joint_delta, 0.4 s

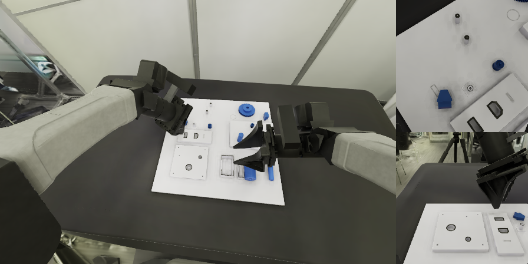R joints 4 117 75 -23 -75 -65, 396 -64 82, 3 97 -24, 100 -3 0, 44. L joints -11 126 101 -35 17 23, 492 127 54, 41 -36 -83, -62 -78 4, 39. Camera 191 13 515, 54 8 -84, 8 -100 -4

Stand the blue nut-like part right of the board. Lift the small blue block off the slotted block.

R500500500500500500499 L492478503494461470499
